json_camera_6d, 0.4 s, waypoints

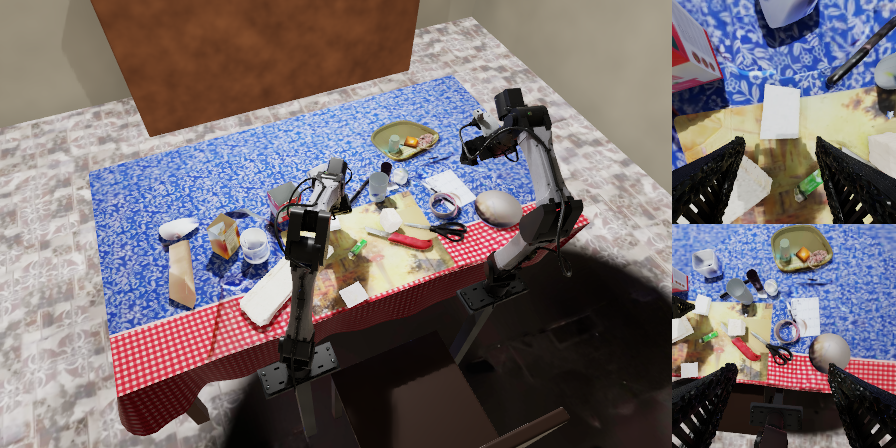R 399 -192 1290, -25 22 94, 91 -30 30, 93. L -18 -35 1465, -3 30 95, 97 -20 10, 75. Camera 1233, 0 -60 -80
{"right": {"position": [0.399, -0.192, 1.290], "rotation": [-0.346, -0.930, 0.121, 0.905, -0.297, 0.304], "gripper": 0.093}, "left": {"position": [-0.018, -0.035, 1.465], "rotation": [-0.225, -0.931, 0.287, 0.974, -0.204, 0.100], "gripper": 0.075}}

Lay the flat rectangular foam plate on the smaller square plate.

{"right": {"position": [0.411, -0.199, 1.281], "rotation": [-0.337, -0.936, 0.098, 0.922, -0.307, 0.238], "gripper": 0.094}, "left": {"position": [-0.021, -0.034, 1.479], "rotation": [-0.207, -0.942, 0.265, 0.976, -0.178, 0.128], "gripper": 0.077}}
